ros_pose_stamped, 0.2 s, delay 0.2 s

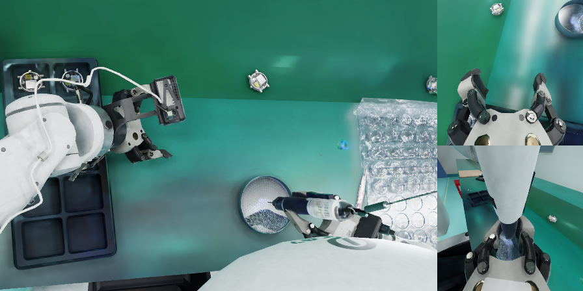R 187 -163 120, 53 85 -6, 85 -53 6, 29. L 337 51 58, 24 -74 -63, -97 -25 -8, 100. Camera 144 205 865, 18 -30 -94, -6 -95 30
right_pose: {position: {x: 0.1869, y: -0.1628, z: 0.1205}, orientation: {x: -0.628, y: -0.371, z: -0.608, w: 0.314}}
right_gripper: {position: 0.0288}
left_pose: {position: {x: 0.3372, y: 0.0511, z: 0.0581}, orientation: {x: 0.703, y: -0.565, z: 0.362, w: 0.236}}
left_gripper: {position: 0.1004}

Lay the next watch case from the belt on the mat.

right_pose: {position: {x: 0.1870, y: -0.1628, z: 0.1202}, orientation: {x: -0.628, y: -0.372, z: -0.607, w: 0.313}}
right_gripper: {position: 0.0000}
left_pose: {position: {x: 0.3604, y: 0.0058, z: 0.0607}, orientation: {x: 0.742, y: -0.543, z: 0.333, w: 0.209}}
left_gripper: {position: 0.1012}
